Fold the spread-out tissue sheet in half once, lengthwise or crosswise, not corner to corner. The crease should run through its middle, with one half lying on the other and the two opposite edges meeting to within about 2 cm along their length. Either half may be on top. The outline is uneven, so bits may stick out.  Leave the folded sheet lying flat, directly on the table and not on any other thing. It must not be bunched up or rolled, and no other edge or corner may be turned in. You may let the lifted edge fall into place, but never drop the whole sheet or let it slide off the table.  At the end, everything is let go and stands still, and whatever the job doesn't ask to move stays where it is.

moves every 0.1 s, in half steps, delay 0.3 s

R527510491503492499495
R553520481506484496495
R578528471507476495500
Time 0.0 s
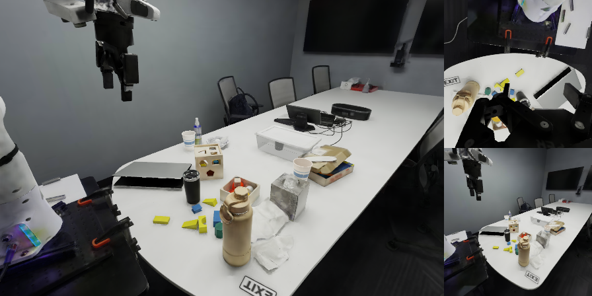C527 R437533379480598504428482567088e344462323

R570524474504480495500
R575522474504476495495
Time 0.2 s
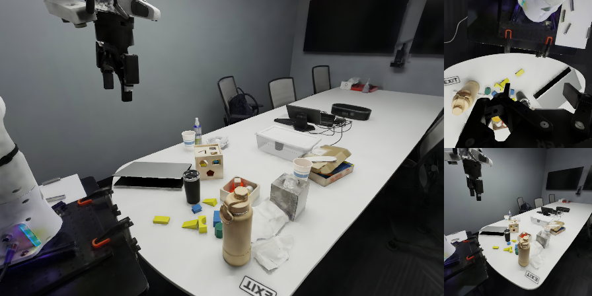C527 R438534379480598504427482566085e345462323

R583520475505474494495
R593522472507470495500
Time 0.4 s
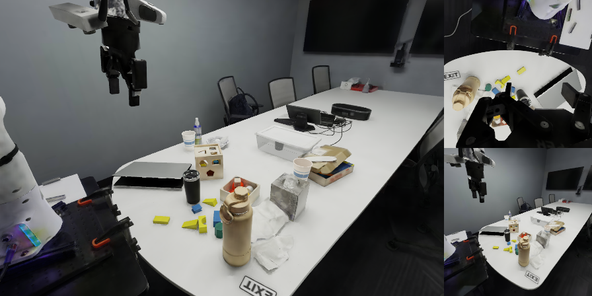C527 R443536377481598506424482562083e347461323

R576518476504476495500
R578520476504476495500
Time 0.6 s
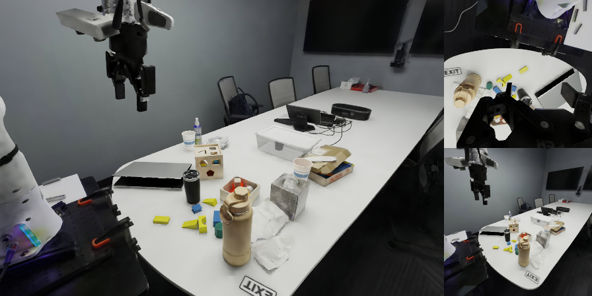C527 R447538375482598506421481558080e350460324

R585522476505474494500
R593526472505470494500
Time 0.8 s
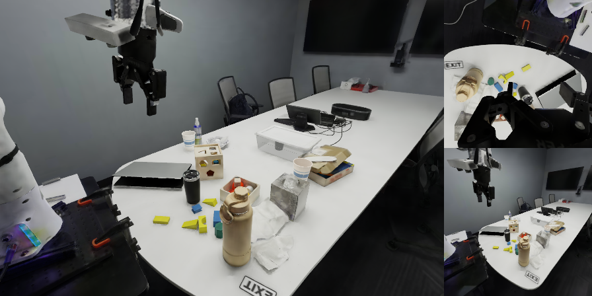C527 R453540373483598508417481553078e353458325

R577520475504476495500
R579522474503476495491
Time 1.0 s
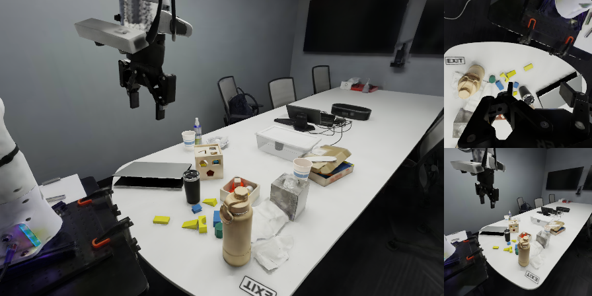C527 R457542371483598508414481548078e357457326

R585524475503474493491
R595528473505470494494
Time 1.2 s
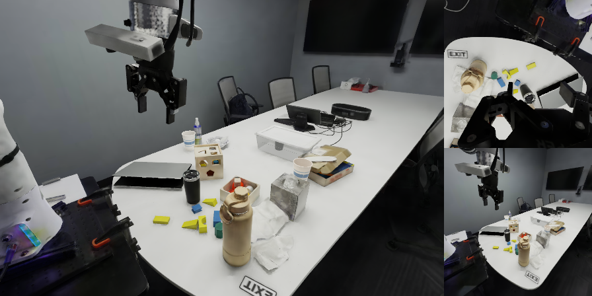C527 R464545369484598510411481541078e362456328

R577522479504476495500
R578526480504478495496
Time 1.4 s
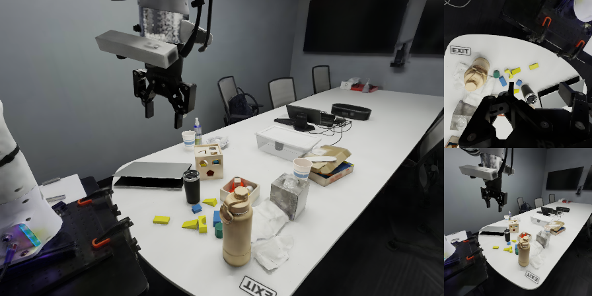C527 R469547367485598510409482536069e366455330

R584528483507476495500
R594532481510472494500
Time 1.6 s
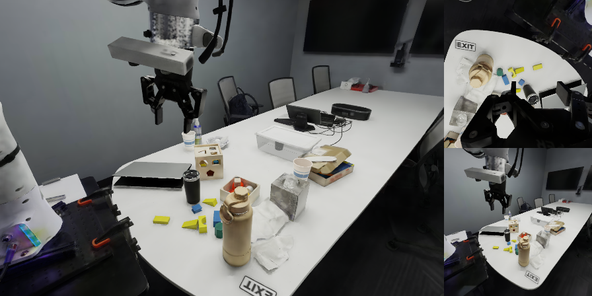C527 R473549365485598510407483531069e369454331

R577524484506478496500
R580528481506478496495
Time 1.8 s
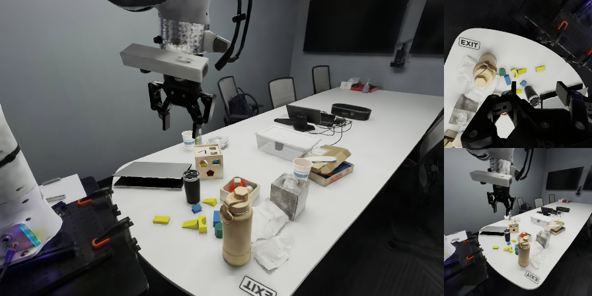C527 R477551364486598510405484527066e373453334

R585532481507476495495
R594538479508474493500
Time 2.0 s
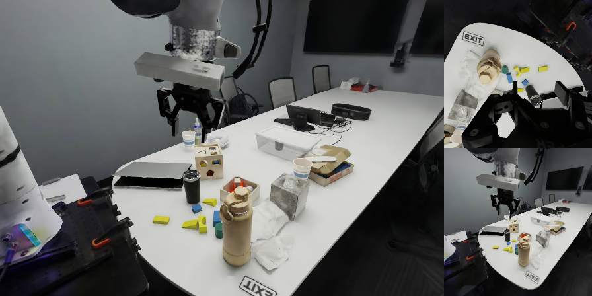C527 R483554362486598512403484520065e378453336

R578532480504478495500
R581536479503478495500
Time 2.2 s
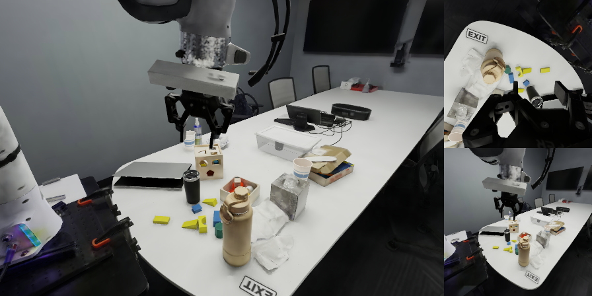C527 R487556361486598513402484515061e382453340

R585538481503476493500
R594544476504474491500
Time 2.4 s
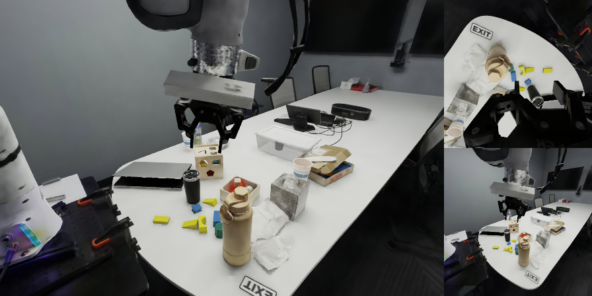C527 R492559359487598515402485509059e388453345

R577536477501478494500
R580542472503478495491
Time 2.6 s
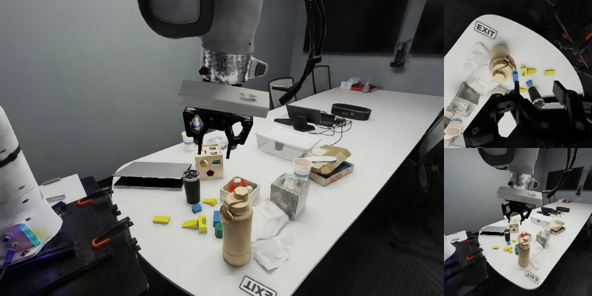C527 R497562358487598516401486503059e394454351

R582546473504476495491
R589550472507474495494
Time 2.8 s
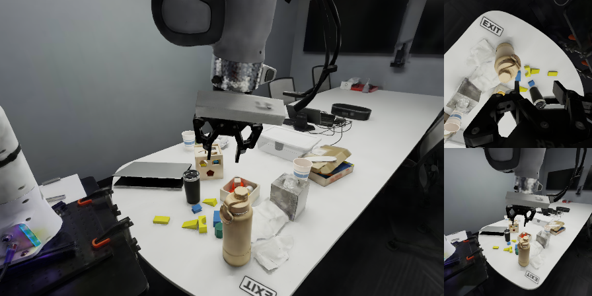C527 R501565357488598517401488499059e398455355

R571540477505480498500
R569546480507478499496
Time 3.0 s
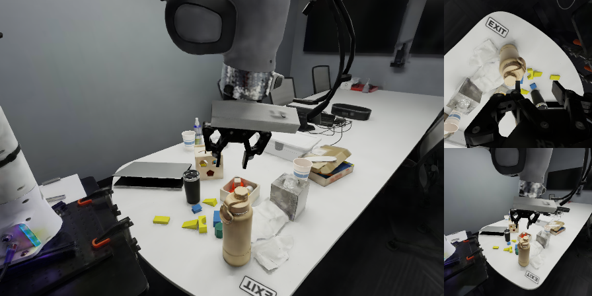C527 R506568356488598517401489494053e404458360

R571548485509476500500
R578554484512474499500
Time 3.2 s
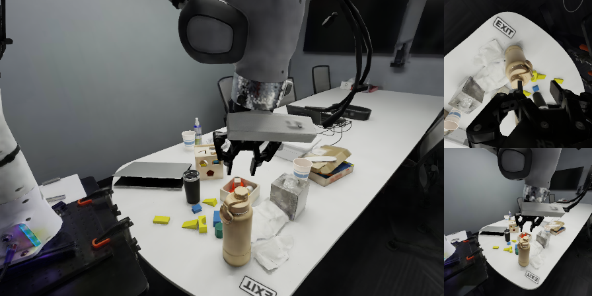C527 R511572353489598518401491489050e410461364

R564542487509478500500
R564548487509478500495
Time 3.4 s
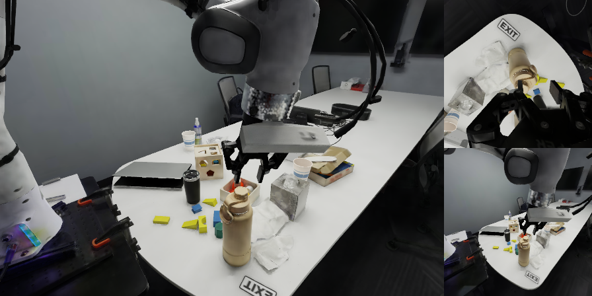C527 R516576352489598518402492483046e417465367

R567554490511476501495
R572560493513472500500
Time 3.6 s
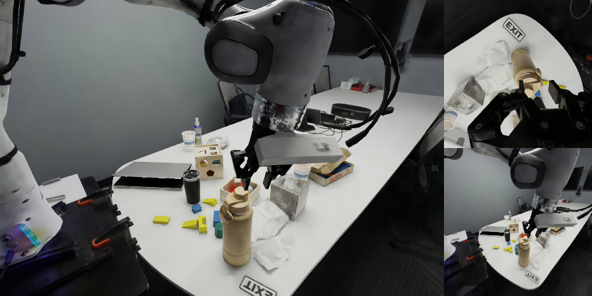C527 R520579351488597519403492479046e421468367

R561548494512478499500
R559556493512478499495
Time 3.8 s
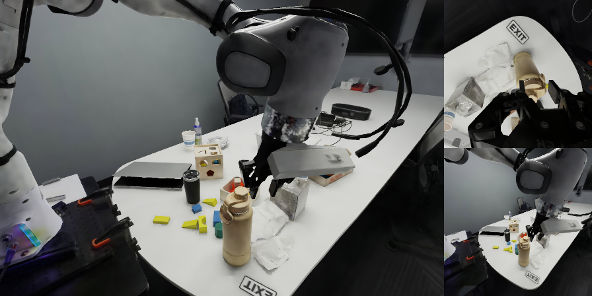C527 R524584349487597520404493473041e427474368

R559560497513474500495
R563568499516472499500
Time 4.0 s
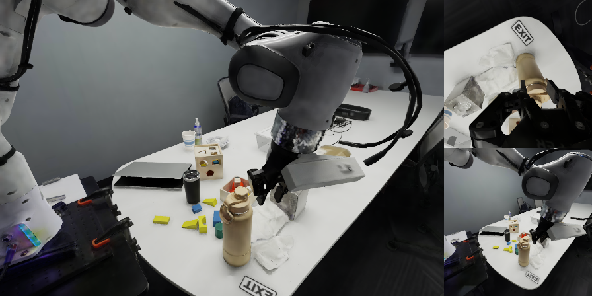C527 R527588348486597521405493468041e431477367

R551554500514478498500
R546562502514478498495
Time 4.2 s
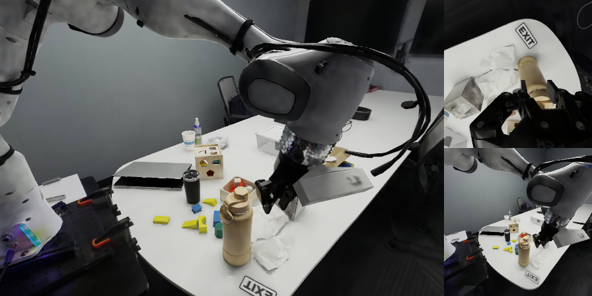C527 R531593347485596522407494462036e436483366

R540568508514476498495
R540578513516472499500
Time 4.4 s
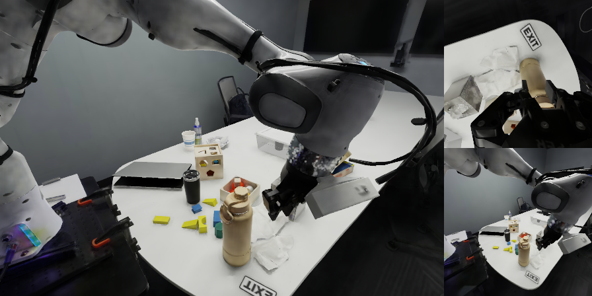C527 R534597347484596523409495458036e439487365

R532560511514478498500
R523564516510486498500
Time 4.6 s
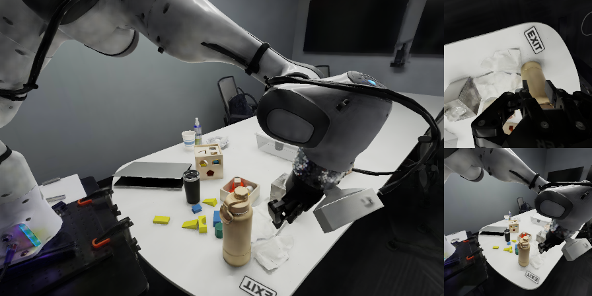C527 R536602347483595524411496454032e442491363

R515568520508492497500
R512576526508496497500e520542481
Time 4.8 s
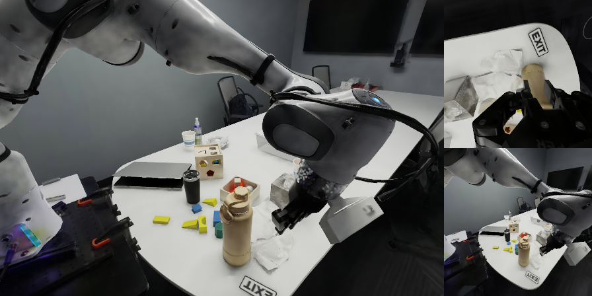C527 R538608347481595525414497449031e445496362

R508584530506496496500e517538484
R501584529506498496500
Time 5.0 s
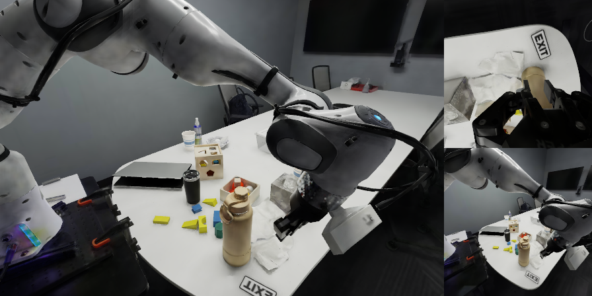C527 R538614348480594526416497446031e447500361

R496574522
R498552514
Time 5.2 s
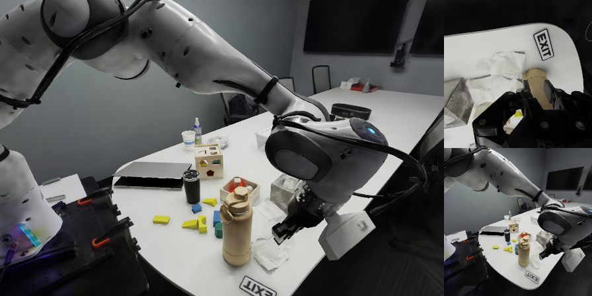C527 R538620350480594527416498446031e448503361

R496540513
R496532513
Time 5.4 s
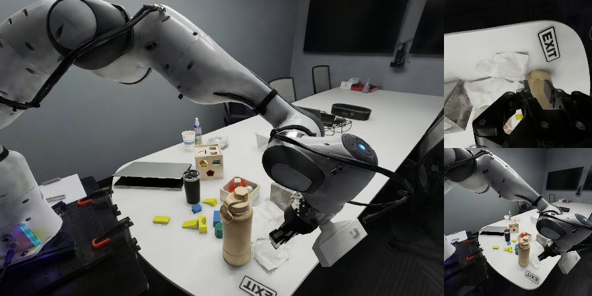C527 R537627353480594528416498446031e449506361

R496528513e501500485
R496524513e500498482
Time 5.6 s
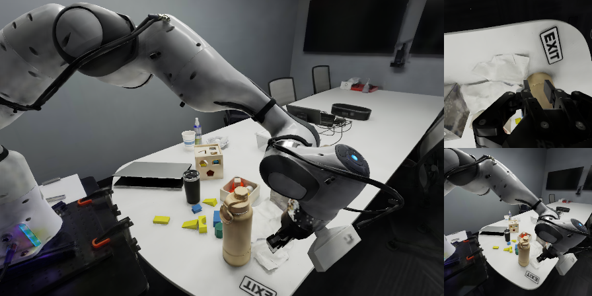C527 R536631354479594527416498445031e450508361

R495520511
R495516506
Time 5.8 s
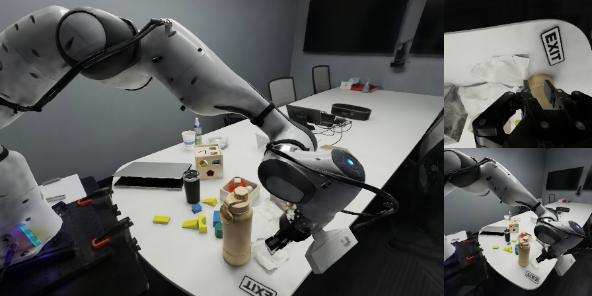C527 R536634355480594527416498445031e450509361

R496514505
R496514505
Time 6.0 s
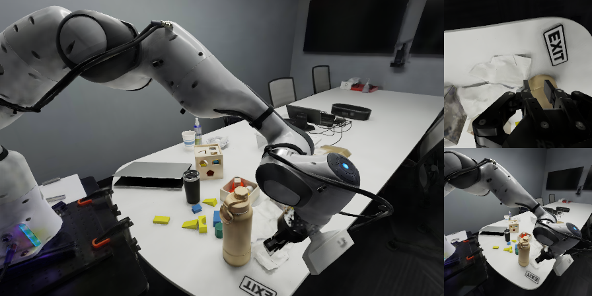C527 R535637356480594528416499445031e450510360

R496514505
R496510503e501494480
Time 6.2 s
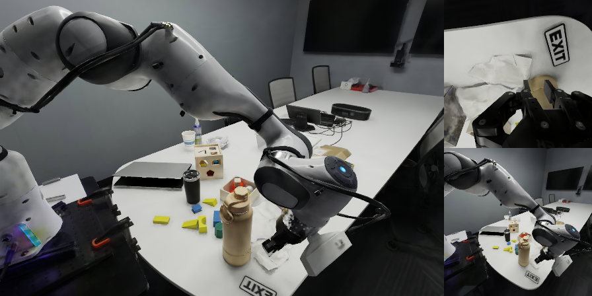C527 R535638356480594528416499445031e451510360

R499506502e499492479
hold
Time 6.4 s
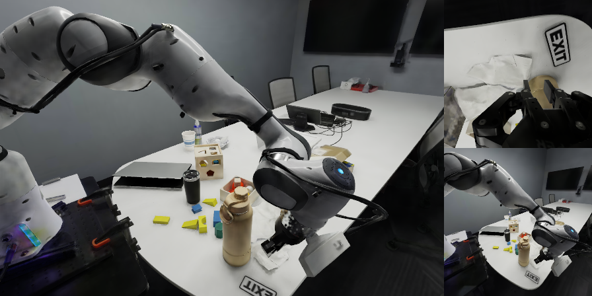C527 R534639357480594528416499445031e451510360

R501494498
R501492498
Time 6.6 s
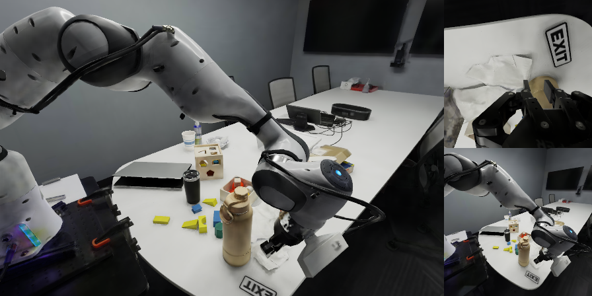C527 R534640357480594528417499445031e451510360

R502492501
R502492501
